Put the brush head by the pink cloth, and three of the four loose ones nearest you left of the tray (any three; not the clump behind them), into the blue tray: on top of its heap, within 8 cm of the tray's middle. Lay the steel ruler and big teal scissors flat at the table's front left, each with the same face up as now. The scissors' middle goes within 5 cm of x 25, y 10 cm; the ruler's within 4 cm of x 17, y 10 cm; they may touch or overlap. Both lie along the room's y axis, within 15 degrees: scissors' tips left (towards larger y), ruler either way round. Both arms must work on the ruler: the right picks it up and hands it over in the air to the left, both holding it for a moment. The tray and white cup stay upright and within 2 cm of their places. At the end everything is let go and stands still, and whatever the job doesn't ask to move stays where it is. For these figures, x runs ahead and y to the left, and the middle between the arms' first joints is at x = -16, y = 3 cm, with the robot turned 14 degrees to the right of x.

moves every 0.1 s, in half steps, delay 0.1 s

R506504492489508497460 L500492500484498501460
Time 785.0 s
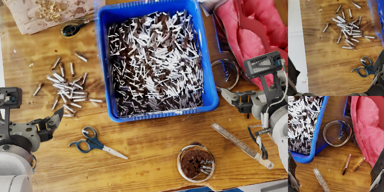C572 R561706329473559576595503532121e594699211 L443702310498561579600499504121e455695190

R515510484476514492460 L503484500467494500460
R512506483473516492460 L504468510465492503460
R512504486476518492460 L505468512465492503460
R511510485475518493460 L505470512465492500460e161302596
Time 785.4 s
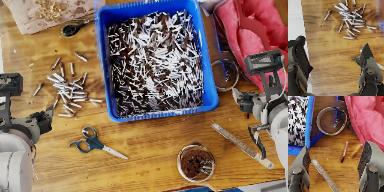C572 R565709325484573567598502521072e594699216 L444700310495576565600498509071e447691203

R511516482473516495460e623464577 L482488492452490509460e190246609
R512520483472516496472e733398620 L458498481443482512471e289234619
R538528482472514485485e731360632 L438494483446474515484e382260609
R550544481468518483495e656368609 L449486495451472512495e452302599
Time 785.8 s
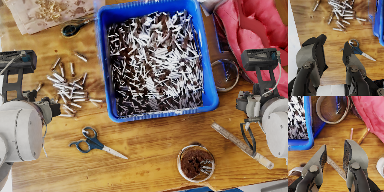C572 R562712321489584553599508509024e610692230 L450697311496590544599499511021e408661221

R559550487470520482500 L467480503456474508500e493334593
R536556494479514489500 L477480510463476507500e515372578
R519564496487508495500 L487482515473480506500
R509564492489506500500 L498490510480486502500
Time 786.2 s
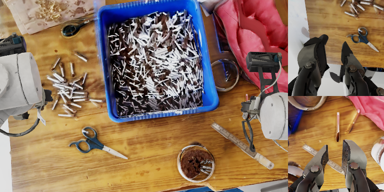C572 R570723318501592538600500497021e628676243 L445696310488598514596507526019e405633238

R502540490492504500500 L502498509477482499500
R500512497 L505502506472476499500
L504508510473470500500
Re508488506 L502512511477468502500
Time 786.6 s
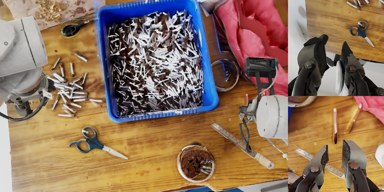C572 R571729317502594534600500495021e626678242 L447696310490599494592512538019e413622247

Re510488507 L504524510481464504500
R504500502 L501528513487462507500e591414549
L497536514493456510500e599426545
L492544518495452513500e600450541
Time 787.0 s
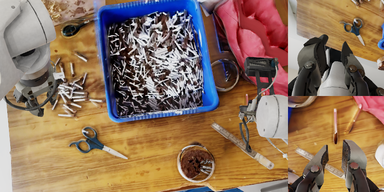C572 R571729317502594534600500495021e627677243 L450701311495598479582516555019e426611256

L492550518504452516500e595466535
L491556517509454519500e585480527
L492558512513456520500e569490521
L494558508515458522500e550500516
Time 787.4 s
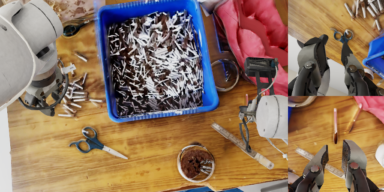C572 R571729317502594534600500495021e627677243 L451711314495598480561519577019e440605262

Re508488506 L497556503516464520500
Re508488506 L500554497515470519500
L504550496515472519500
L506544497516474520500e559504511
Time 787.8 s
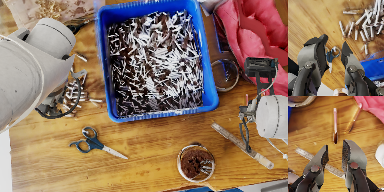C572 R571729317502594534600500495021e628675244 L451722316485598490536515592019e447606264

L502528496509484513500e551500508
L494520497508488514500
L493518504512484516500
L503522497509486513500
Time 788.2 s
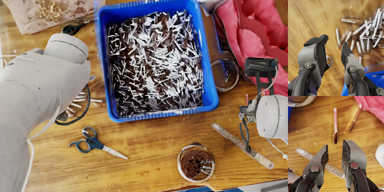C572 R570729317502594534600500495021e628675244 L451727316475597496521509597019e455607265

L502518496505492509500
L500514497505494509500e489514502
Re507490505 L500514497508492509500e483516502
Re507490505 L506518495507488505500
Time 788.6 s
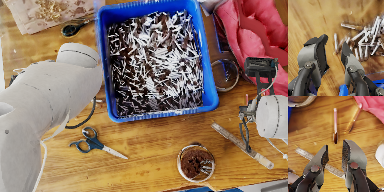C572 R571729317502594534600500495021e628675244 L450730316468595500515505599019e458609266

L504516496507488507500
L503514500507490510500
L503510497503496506500e480520502
L501504499e473514500
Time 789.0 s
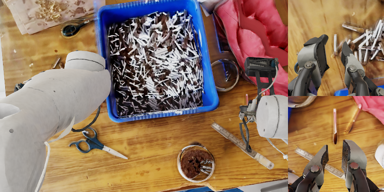C572 R571729317502594534600500495021e629674245 L451733316463593502506500600019e458612267

L503502497
hold
hold
hold
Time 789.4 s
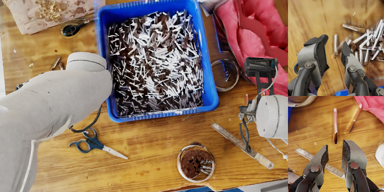C572 R570729317502594534600500495021e629674245 L451733315463593502506500600019e455614267

hold
R501518513 L500510500500498500500
R500532524 L500518500
R499536523 L501520499500496500500e476530500
R498528518 L503516500e468530497
R499522514 L504514499
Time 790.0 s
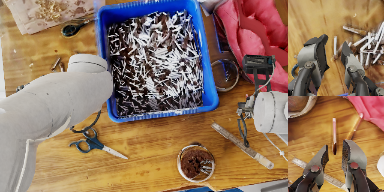C572 R571735321502594534600499495021e626676245 L451736316462592502505500600019e453617267

R500518511 L504510499
R498512507 L500506500
R497510503 L500508500e470526495
R497512500 L501512501e466532493
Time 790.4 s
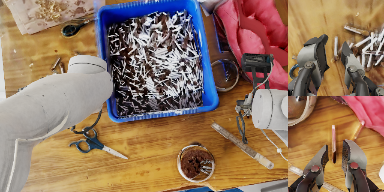C572 R571738323502594534600499495021e625678246 L451737316462592502504500600019e450620267

R497514500 L506518497
R499514499 L504514499
R497510500 L500510500
R499510499e491514490 L501510501e485522495
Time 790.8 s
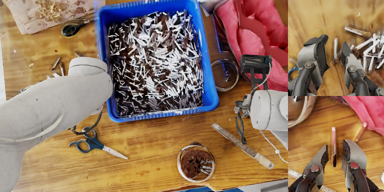C572 R571740323502594534600500495021e624679245 L451740315463593501504500600019e447625266

R497506500e492512491 L503506500e485518495
R496504496 L503504497
R497502497
hold
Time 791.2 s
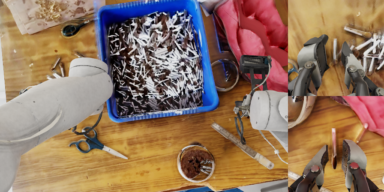C572 R571741324502594534600500495021e623680244 L451741316463593501504500600019e445627265

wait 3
R499500499500500500480 L501502499500498500482
R499500499500500500480 L501502499500498500482
R500500500500500500490 L500500500500500500491
R500500500500500500495
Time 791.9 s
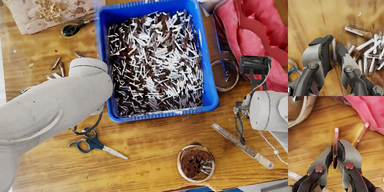C572 R571741323502594534600500495006e623680244 L451741315463593501503500600006e445627265

R500500500500500500495
R500500500500500500495
R499470501500498500495 L500488500
R496440501500494500495 L500474500
R498428510503494500495 L497468503
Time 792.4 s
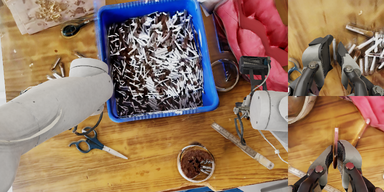C572 R570738322501595533600500496006e623679245 L452740315463593501504501600006e444626265

R495422513504484499495 L512440516501510501496e478472493
R488416514503472500495 L527412527501520501496e479460492
R484422515503468500495 L546414541504530499496
R485438516503468500495 L552430547503536500496
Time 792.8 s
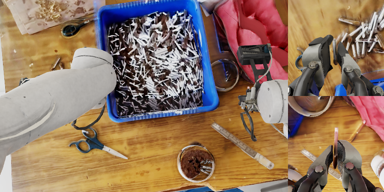C572 R568724323496594533599500511006e627673249 L455728318462592504514501599006e442621265

R484454515503468500495e519458526 L555450545501538501496
R484462515503468500495e519454526 L556458549503538503496
R497476514503480497495 L533476530503524503496
R494480514503482500495 L534480531503524500496
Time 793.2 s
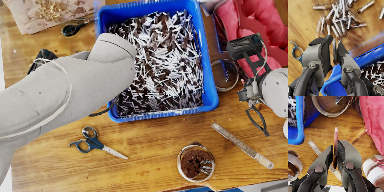C572 R564715325488594531595501533006e629667254 L465719326463592515538501592006e447616265

R485482511501472499495 L544478539501532501496e537480504
R482480513503468500495e509466522 L556476546504538502496e549478506
R481482512501466501495e510460523 L550476549504540504496
R491484517501468499495 L548482546504538504496
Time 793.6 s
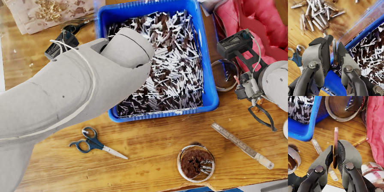C572 R560713326481594529586501552006e629664257 L474715333468592524559500581006e453614266

R488484517501468499495 L553488546503536503496
R482488513501468499495 L555496542501538501496e555494504
R480492511500468500495e495476521 L552498545503538503496e561490501
R480494511501468501495e496472522 L545500548505538506496
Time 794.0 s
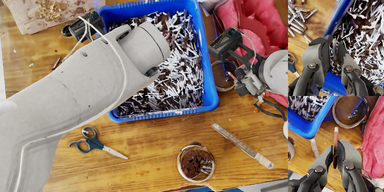C572 R557710328476594524571500571006e629660260 L485714342475591533579499561006e461614267

R484492515503468500495 L548504549506538503496
R492494512501482499495 L548520543503538503496
R495496507 L544528539503534503496
Re507480505 L530524527503522503496
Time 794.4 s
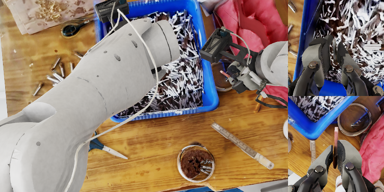C572 R554710330472594520557500582006e628657263 L495716351484590541593499537006e470617267

Re510476505 L516526518501512501496
R506498503 L512530513501508501496
L508532509501508501496
L508526506500506500496e501534499
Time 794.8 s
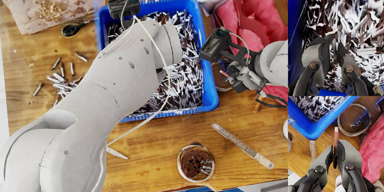C572 R554710330472594520557500582006e628654264 L499722354487589543596500528006e475625267

L505520506500504500496e497530500
Re508476506 L507518505
Re508474506 L504514504501502499496
R504498502 L507512505
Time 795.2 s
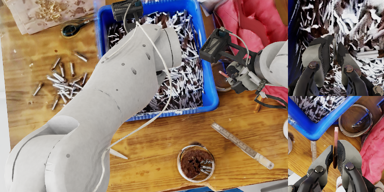C572 R554710330472594520557500582006e629653264 L500726355489589543597500525006e475630266

L505512506501504501496
L505512506
L503508503
Le493506501
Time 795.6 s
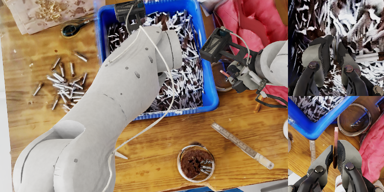C572 R554709330472594520557500582006e629651264 L501728356489589544597500524006e477634266

Re504486502 Le490502501
Re504486502
hold
hold
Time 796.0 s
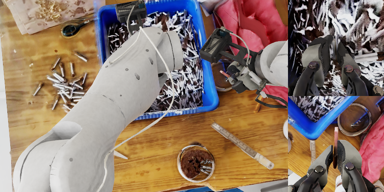C572 R554710330472594520557500582006e630650265 L502728356489589544597500523006e476635266

hold
hold
L499498501500502500514
L499498501500502500509
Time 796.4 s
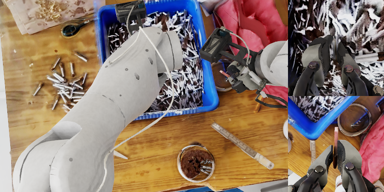C572 R554709330472594520557500582006e630650265 L501728356489589544597500523006e476635266

L501498501500500500506
hold
hold
hold
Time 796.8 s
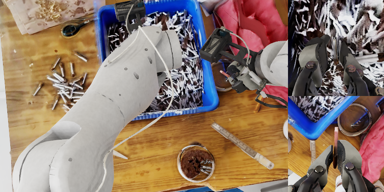C572 R554709330472594520557500582006e630650265 L501728357489589544597500523014e476634266

L489476488499496499500
L477450481499490499500
L471436486500488500500
L463448477500484500500
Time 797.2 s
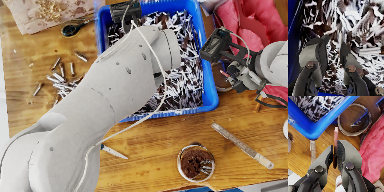C572 R554710330472594520557500582006e630649265 L498723353487590543596501528014e471627267

L453464464499478499500
Re503486503 L448470461497478497500
R474500513500490500495e482488522 L448478461497476497500
R449500525500482500495 L445486458497474497500
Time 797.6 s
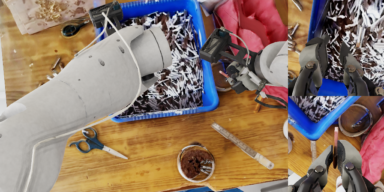C572 R553710330472594519556500583006e629649266 L489716346481590540591501541014e460618267

R438500527500482500495 L451490461497478497500
R434506526500480500495 L449496460497478497500
R431508528500478500495 L445500458497474497500e461478490
R435508524500482500495 L448504461497476497500e472472490
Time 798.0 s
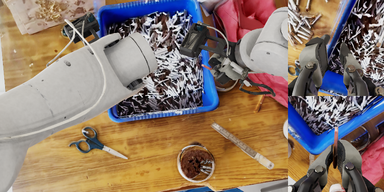C572 R542710336470594515545500590006e619649273 L479715338477591534583500556014e449615266

R437510526500482500495 L445506464500478500500
R434516526499480501495 L439512461499474499500
R437516526499482501495 L445516458496476498500
R440524523500482500495 L451526461497478497500e488484492
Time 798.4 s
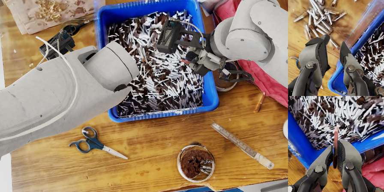C572 R531713341468594511532500595006e607650279 L468717330472592529572500570014e443612264

R444530522501484501495 L451534461499478499500e496484496
R448532518500486500495 L445530467497480503500
R467522511500490500495 L467518479499488501500
R479522506 L479524486500492500500
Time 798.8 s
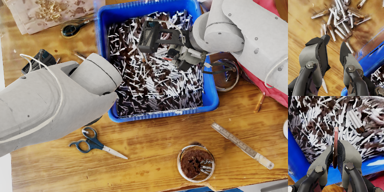C572 R521718345466594507522500598006e595651282 L460722323470592523561500579014e441611263

R486526505500496500495 L488530490e515502505
R487530501 L485532489499494499500e520500506
R489524502 L485520495
R490520501500498500495 L487516498
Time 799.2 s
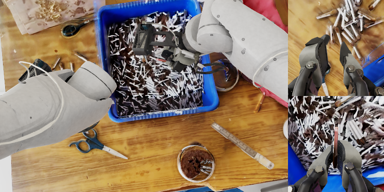C572 R518723346466594507520500598006e590652283 L457728321470593522558500581014e442612264

R493516501 L493516495500496500500
R494514500500496500495 L493514495
R493512501 L493512498e515500505
R493514501 L493514498500498500500e518498505
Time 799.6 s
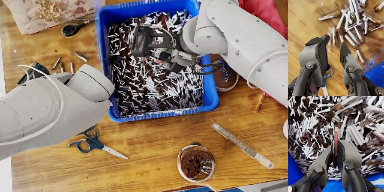C572 R517726346466594506518500598006e588653282 L456731320470593522557499582014e442613264

R493514501 L492510500
R496508498 L493504501
R499502499 L497502500
R499500499
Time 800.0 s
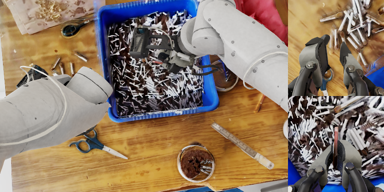C572 R516728347466594506518500598006e586653282 L455732320470593521557499582014e444613264

hold
hold
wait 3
R499500501500500500514 L503510497
R499500501500500500508 L507518496
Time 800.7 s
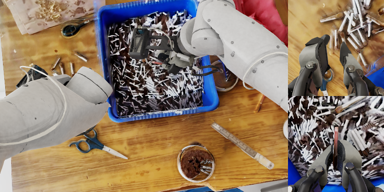C572 R516728346466594506518500598007e586653282 L455733320470593521556499583014e444613264

R500470500500500500506 L506524495
R500444500 L503520497
R500436506 L500518500
R501448504 L499514501
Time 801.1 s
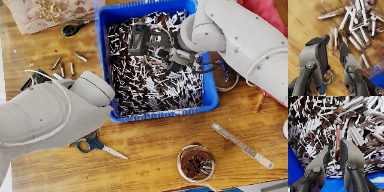C572 R516721346466594506517500598015e588651283 L456737319470593521556499583014e445616265

R501458501 L500512500
R503466503 L500508500
R501472504 L500506500
R500478503 L499506501e513500502
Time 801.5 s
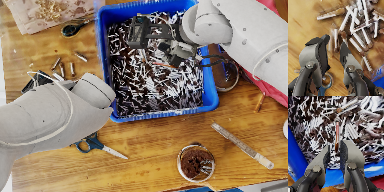C572 R516714346466594506517500598015e590648284 L456739319470593521556499583014e446618265

R500482503 L500506500e514498503
R501484501
R501484501 L500500503
R501484501 L500502503
